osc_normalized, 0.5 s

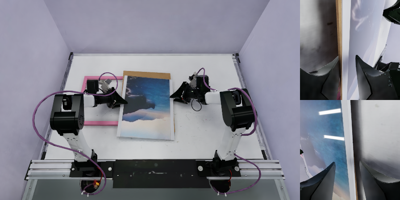R 393 -117 33, 45 70 -56, -6 -60 -80, 39. L 353 170 41, 38 -78 -49, 2 -52 85, 23. Camera -156 28 934, 51 0 -86, 0 -100 0

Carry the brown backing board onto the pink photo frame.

[0.001, 0.004, 0.000, 0.000, 0.000, 0.000, 0.15, -0.003, 0.005, -0.058, -0.050, -0.001, 0.006, 0.62]
